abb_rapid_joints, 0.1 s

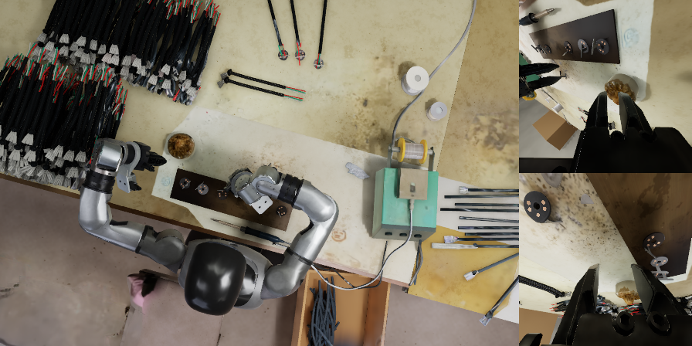R joints -104 -35 72 -7 -32 -57 52, 222 42 56, 19 30 -94, -86 51 -1, 39. L joints -111 104 -93 5 103 -86 60, 210 238 90, 14 -54 -83, 18 84 -52, 13. Camera 112 -58 1452, 10 3 -99, 28 -96 0
T_ROB_R: MoveAbsJ [-104.0,-34.8,72.3,-7.3,-31.5,-57.4,52.4], vmax, fine, tool0;
T_ROB_R: g_MoveTo 38.6;
T_ROB_L: MoveAbsJ [-111.4,103.5,-92.9,5.2,102.8,-86.0,60.3], vmax, fine, tool0;
T_ROB_L: g_MoveTo 12.9;

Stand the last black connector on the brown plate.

T_ROB_R: MoveAbsJ [-101.3,-42.0,69.8,-7.2,-36.3,-66.0,46.6], vmax, fine, tool0;
T_ROB_L: g_MoveTo 13.5;
